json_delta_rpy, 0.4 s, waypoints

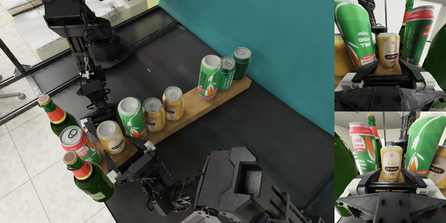R -198 24 82, -8 99 10, 100 8 -1, 64. L -195 64 74, -24 -97 8, -97 24 -1, 63. Camera -245 -313 699, 32 45 -83, 79 -62 -3

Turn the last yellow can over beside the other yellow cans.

{"right": {"position": {"x": 3.5, "y": 1.9, "z": 17.1}, "rotation": {"roll": -0.8, "pitch": -0.6, "yaw": -0.5}, "grip": 0.78}, "left": {"position": {"x": 3.1, "y": -3.3, "z": 25.9}, "rotation": {"roll": -0.4, "pitch": 0.5, "yaw": 0.5}, "grip": 0.79}}
